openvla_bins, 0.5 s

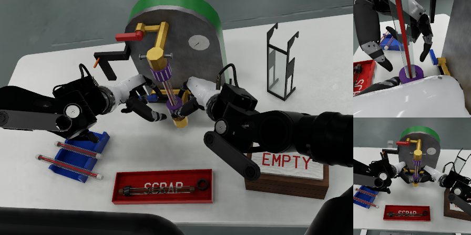R -2 -24 782, -77 22 60, 21 -79 58, 36, tips -42 122 189, -44 176 205, -49 122 152, -69 128 142, -89 134 133. L -34 -27 774, 83 26 48, -11 -78 62, 51, tips 37 87 198, 40 170 210, 44 111 154, 66 116 149, 87 119 142. Camera 714, -22 -54 -81

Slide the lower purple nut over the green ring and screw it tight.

128 129 127 124 122 119 56 128 128 128 128 128 128 128 128 128 128 128 128 128 128 128 128 128 128 128 128 128 144 128 128 128 128 128 128 128 128 128 128 128 128 128 128 128
